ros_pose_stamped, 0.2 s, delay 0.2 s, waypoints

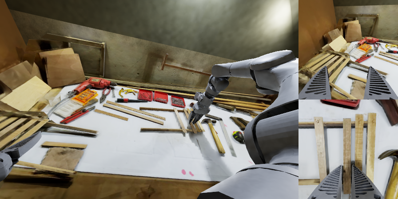R 411 -612 40, 0 0 -100, -28 -96 0, 26. L 381 239 208, 87 0 -50, 0 -100 0, 119. Base. Head -26 41. Camera 51 -1 617, 67 -42 -61, -37 -90 21
right_pose: {position: {x: 0.4115, y: -0.6118, z: 0.0399}, orientation: {x: -0.990, y: 0.142, z: 0.000, w: 0.001}}
right_gripper: {position: 0.0262}
left_pose: {position: {x: 0.3809, y: 0.2387, z: 0.2082}, orientation: {x: -0.865, y: 0.000, z: -0.501, w: 0.000}}
left_gripper: {position: 0.1188}
base: {forward: 0.0000, left: 0.0000, turn_left: 0.000}
head: {pan: -0.445, tilt: 0.720}

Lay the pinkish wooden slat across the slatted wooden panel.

right_pose: {position: {x: 0.4115, y: -0.6118, z: 0.0599}, orientation: {x: -0.990, y: 0.140, z: 0.000, w: -0.001}}
right_gripper: {position: 0.0254}
left_pose: {position: {x: 0.3807, y: 0.2391, z: 0.2073}, orientation: {x: -0.866, y: 0.000, z: -0.500, w: 0.002}}
head: {pan: -0.445, tilt: 0.717}
